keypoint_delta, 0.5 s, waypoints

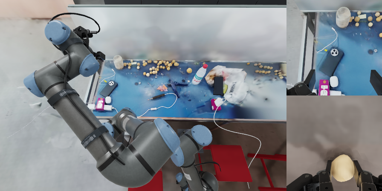R 411 1742 -187, 0 98 21, -100 0 1, 36. L -285 527 516, 0 88 47, 100 1 -2, 87. Camera 952, -1 88 47, 100 1 0

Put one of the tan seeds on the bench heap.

R499494500464500501535500500
